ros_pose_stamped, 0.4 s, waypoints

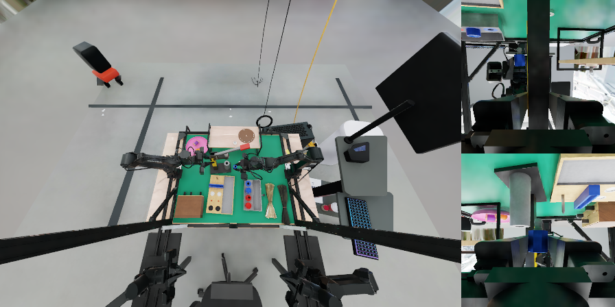R 7 -12 139, 7 89 -46, -100 9 1, 26. L 39 144 190, 9 -98 -19, 100 9 0, 25. Camera -281 18 1024, 41 0 -91, 1 -100 0
right_pose: {position: {x: 0.0071, y: -0.0123, z: 0.1392}, orientation: {x: -0.574, y: 0.632, z: 0.355, w: 0.381}}
right_gripper: {position: 0.0263}
left_pose: {position: {x: 0.0393, y: 0.1440, z: 0.1901}, orientation: {x: 0.519, y: 0.571, z: -0.428, w: 0.470}}
left_gripper: {position: 0.0249}

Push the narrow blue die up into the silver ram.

right_pose: {position: {x: 0.0496, y: 0.0477, z: 0.1511}, orientation: {x: -0.578, y: 0.622, z: 0.361, w: 0.386}}
right_gripper: {position: 0.0140}
left_pose: {position: {x: 0.0392, y: 0.1441, z: 0.1901}, orientation: {x: 0.519, y: 0.571, z: -0.428, w: 0.470}}
left_gripper: {position: 0.0120}
